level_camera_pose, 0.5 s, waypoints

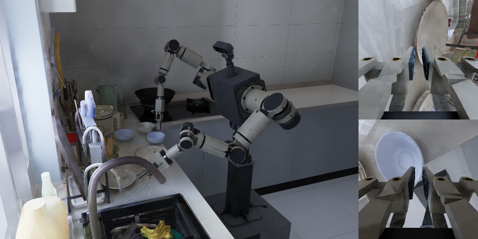R -133 753 1920, -5 95 -32, 19 32 93, 12. L -183 762 1316, -69 67 29, -62 -75 26, 11. Base. Camera 832, 0 34 94, 100 0 0
R467688730495595468519532593012 L454690579431567529438425526011 B500500500

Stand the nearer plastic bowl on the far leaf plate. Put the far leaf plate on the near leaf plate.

R466688733493595470521531593012 L454690579431567529439425526012
